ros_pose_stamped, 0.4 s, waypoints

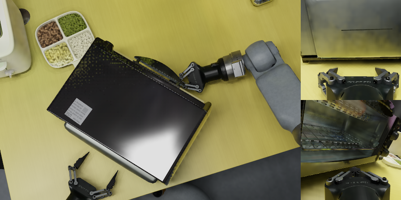R 436 13 34, -25 93 -27, 89 33 33, 0. L 206 175 14, 84 -45 -30, -48 -88 0, 99. Camera 148 35 1146, 21 1 -98, 6 -100 0
right_pose: {position: {x: 0.4356, y: 0.0134, z: 0.0340}, orientation: {x: -0.369, y: -0.706, z: -0.445, w: 0.410}}
right_gripper: {position: 0.0000}
left_pose: {position: {x: 0.2060, y: 0.1745, z: 0.0138}, orientation: {x: 0.780, y: -0.198, z: 0.576, w: 0.145}}
left_gripper: {position: 0.0988}

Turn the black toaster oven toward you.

right_pose: {position: {x: 0.4362, y: 0.0143, z: 0.0205}, orientation: {x: -0.380, y: -0.708, z: -0.436, w: 0.405}}
left_pose: {position: {x: 0.2070, y: 0.1656, z: 0.0138}, orientation: {x: 0.778, y: -0.200, z: 0.577, w: 0.146}}
left_gripper: {position: 0.0992}
